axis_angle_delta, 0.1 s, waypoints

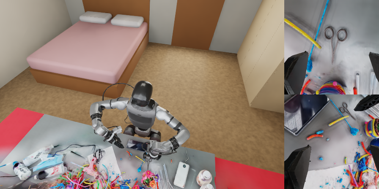R 209 -83 145, -1 71 -70, 66 54 53, 78. L 216 124 70, 1 -17 -98, -24 96 -17, 80. Camera 664 195 1141, -67 -20 -71, -28 96 0

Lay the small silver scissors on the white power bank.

right position: 0.0 0.0 0.0; rotation: 0.25 -0.75 0.61 0.5; gripper: 8.0
left position: 0.8 -1.2 -1.8; rotation: 0.88 -0.44 -0.18 11.4
